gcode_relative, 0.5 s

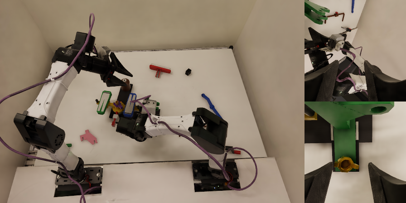R 208 -3 73, 69 -15 -71, -22 -98 -1, 62. L 306 67 322, 15 -79 -60, 31 -54 78, 46. Camera -169 -24 945, 51 -1 -86, -4 -100 -1

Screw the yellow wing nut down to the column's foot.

T1 G91 G1 X-4.2 Y2.8 Z-1.9 A-1.2 B0.7 C38.2 S62.4
T2 G91 G1 X0.0 Y0.0 Z0.0 A0.0 B0.0 C0.0 S46.2
